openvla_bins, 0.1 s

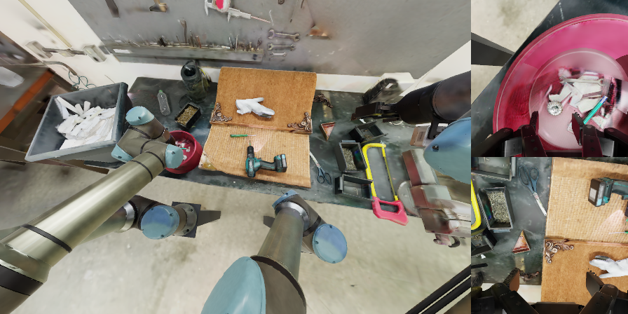R 407 -120 406, 8 -9 99, -99 -8 7, 88. L -316 -20 743, 7 40 92, -52 -77 37, 47. Camera 758, -5 -38 -93

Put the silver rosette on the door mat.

128 128 128 128 128 128 255 128 129 131 128 131 136 122
